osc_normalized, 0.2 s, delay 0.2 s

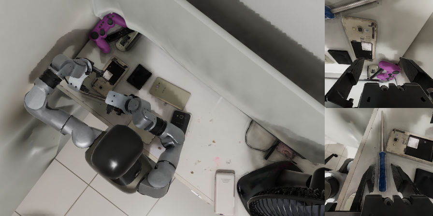R 139 159 40, -20 59 -78, 95 31 -1, 34. L 187 309 69, 26 4 -96, -11 99 1, 81. Camera 113 -88 1372, 9 7 -99, 60 -80 0

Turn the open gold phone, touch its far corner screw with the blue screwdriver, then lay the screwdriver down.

[-0.001, 0.000, 0.006, 0.000, 0.000, 0.000, 0.15, 0.000, 0.000, 0.000, 0.000, 0.000, 0.000, -1.00]
